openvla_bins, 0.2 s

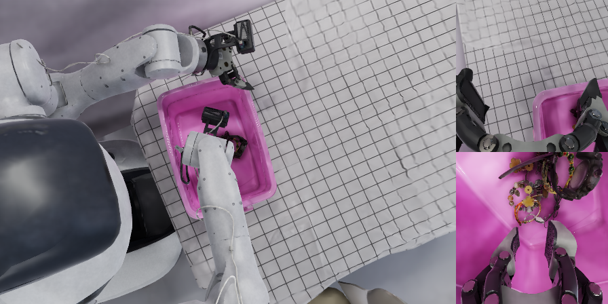R -41 16 1145, 1 5 100, 97 23 -2, 34. L 52 -222 1027, 79 -5 61, 15 98 -11, 121. Camera 1237, 2 -12 -99

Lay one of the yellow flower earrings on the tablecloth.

129 129 134 128 128 128 72 128 128 128 128 128 128 255
